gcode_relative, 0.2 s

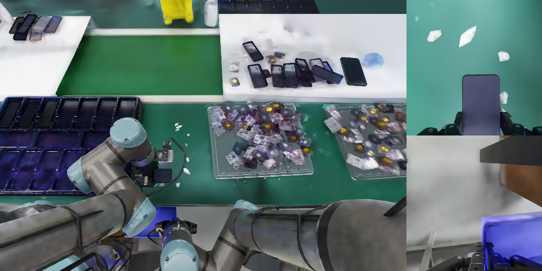R 147 95 -14, 34 16 -93, 0 99 17, 7. L 302 179 14, -4 0 -100, -100 1 4, 54. Camera 79 1 763, 46 0 -89, 0 -100 0

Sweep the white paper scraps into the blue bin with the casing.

T1 G91 G1 X0.0 Y0.0 Z0.0 A0.0 B0.0 C0.0 S0.0
T2 G91 G1 X-12.6 Y-0.5 Z-0.5 A0.0 B0.0 C0.0 S54.4
